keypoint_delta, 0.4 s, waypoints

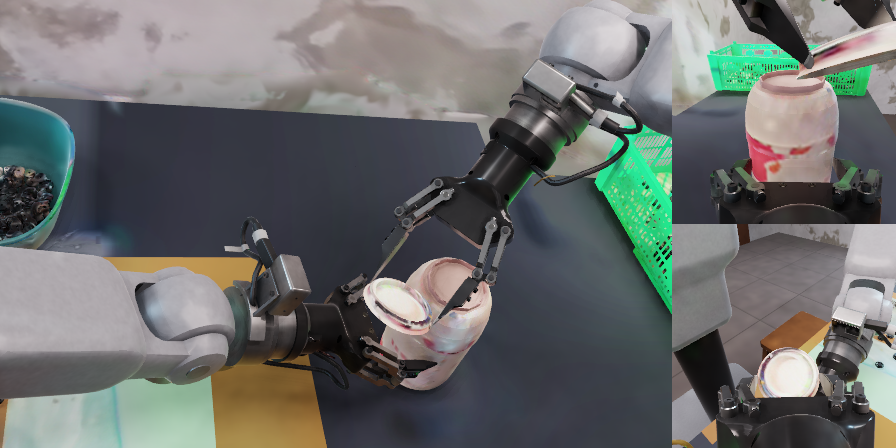R 188 580 406, -50 59 -63, -79 0 62, 69. L 244 710 454, 89 34 29, 31 0 -95, 85. Camera 780, 16 76 63, 98 -20 0

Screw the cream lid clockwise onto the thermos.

R533473533545565575596564503 L500500500487500539513500461
